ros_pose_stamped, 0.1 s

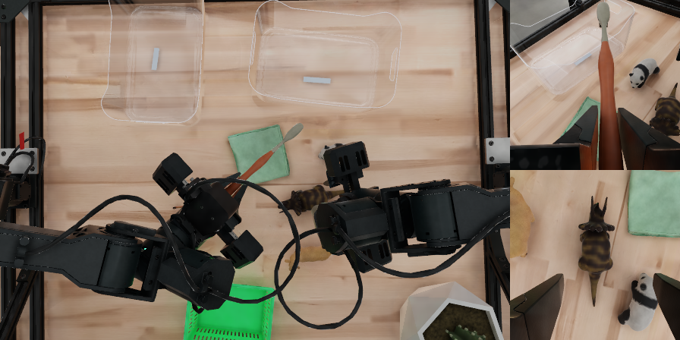R -29 -119 142, 5 33 -94, 96 24 14, 62. L 5 36 192, 56 -59 -59, -75 -66 -5, 13. Camera 0 2 870, 4 1 -100, -2 -100 -1
right_pose: {position: {x: -0.0293, y: -0.1193, z: 0.1419}, orientation: {x: -0.600, y: -0.782, z: -0.150, w: 0.081}}
right_gripper: {position: 0.0616}
left_pose: {position: {x: 0.0049, y: 0.0363, z: 0.1916}, orientation: {x: 0.807, y: -0.378, z: 0.423, w: 0.166}}
left_gripper: {position: 0.0131}

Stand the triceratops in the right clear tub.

right_pose: {position: {x: -0.0249, y: -0.1217, z: 0.1202}, orientation: {x: -0.610, y: -0.774, z: -0.133, w: 0.105}}
right_gripper: {position: 0.0682}
left_pose: {position: {x: 0.0121, y: 0.0470, z: 0.1915}, orientation: {x: 0.830, y: -0.352, z: 0.401, w: 0.160}}
left_gripper: {position: 0.0000}
